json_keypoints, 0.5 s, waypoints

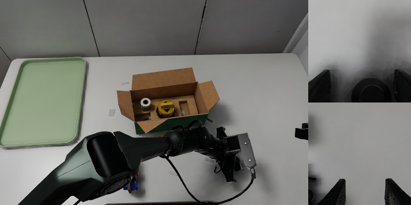R 220 -389 215, 58 -4 -82, -7 -100 1, 36. L 215 -270 12, 0 -72 -70, -100 0 0, 56. Camera -1 -2 698, 53 -1 -85, -2 -100 0
{"right": {"points": [150.2, -383.8, 312.8, 221.4, -361.0, 214.8, 217.7, -417.0, 215.2]}, "left": {"points": [214.9, -183.6, 95.1, 176.9, -269.7, 11.5, 252.9, -269.7, 11.5]}}

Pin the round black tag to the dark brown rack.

{"right": {"points": [150.0, -383.9, 312.8, 221.2, -361.4, 214.9, 217.6, -416.5, 215.2]}, "left": {"points": [214.5, -178.7, 95.2, 179.7, -265.4, 10.9, 255.4, -263.7, 11.8]}}
